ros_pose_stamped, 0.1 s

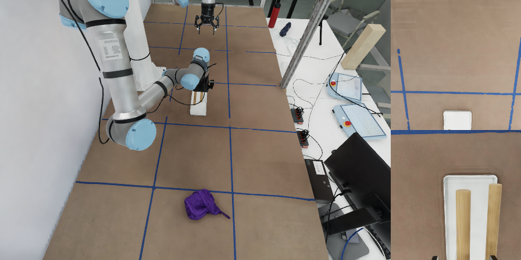R 410 -229 138, 3 25 -97, -100 2 -2, 63. L 419 107 300, 0 -26 -97, 100 -1 0, 87. Camera 424 -1127 1005, -3 57 -82, 100 6 1
right_pose: {position: {x: 0.4104, y: -0.2291, z: 0.1376}, orientation: {x: -0.695, y: 0.708, z: 0.082, w: 0.098}}
right_gripper: {position: 0.0629}
left_pose: {position: {x: 0.4186, y: 0.1070, z: 0.3004}, orientation: {x: 0.704, y: 0.697, z: -0.093, w: 0.093}}
left_gripper: {position: 0.0874}

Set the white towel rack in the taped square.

right_pose: {position: {x: 0.4097, y: -0.2430, z: 0.1908}, orientation: {x: -0.695, y: 0.707, z: 0.082, w: 0.098}}
right_gripper: {position: 0.0876}
left_pose: {position: {x: 0.4186, y: 0.1070, z: 0.3003}, orientation: {x: 0.705, y: 0.697, z: -0.092, w: 0.093}}
left_gripper: {position: 0.0873}
